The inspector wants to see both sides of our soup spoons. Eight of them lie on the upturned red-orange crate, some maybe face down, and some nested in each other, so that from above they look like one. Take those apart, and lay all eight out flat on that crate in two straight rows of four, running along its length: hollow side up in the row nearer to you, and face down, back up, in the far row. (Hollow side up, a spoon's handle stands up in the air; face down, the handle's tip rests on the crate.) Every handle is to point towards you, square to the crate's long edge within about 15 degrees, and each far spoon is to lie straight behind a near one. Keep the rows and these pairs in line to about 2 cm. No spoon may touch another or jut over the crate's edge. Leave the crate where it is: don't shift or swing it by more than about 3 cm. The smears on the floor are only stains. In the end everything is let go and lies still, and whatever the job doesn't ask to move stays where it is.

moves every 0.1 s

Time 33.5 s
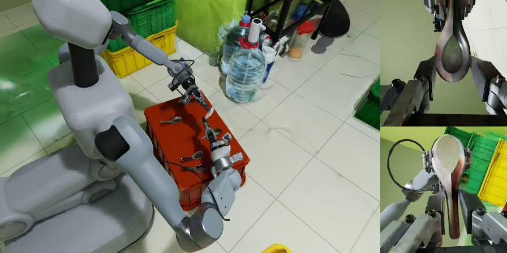C552 R509718432464477591525591532017e500687297 L518714437555516418525590534036e400658522

R501498501501500499491
R501498501501500499493
R501498501500500500493
R501498500500500500493
R501498500
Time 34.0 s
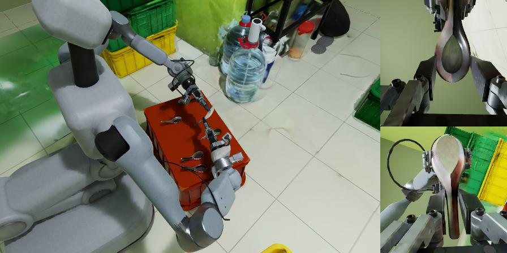C552 R509718432464477591525591533016e500687297 L518714437555516418525590535036e400658522

R501498501
R501498501
R501498501
R501498501
R501498501
R501498501
R501498501
R501498500 L499501500500500500523
R501498500 L498501501500500500523
L496500505500500501518
L495498511500499500506
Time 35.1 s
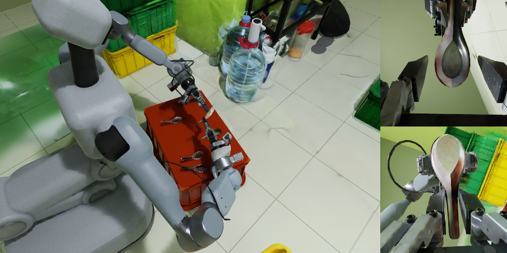C552 R509718432464477590525591533016e500687297 L516714437554516417525591534057e399657522

L491496522500498500500
L487496529501497501500
L486499533503493507500
L486502532504489511500
L489505527505485515500e459489502
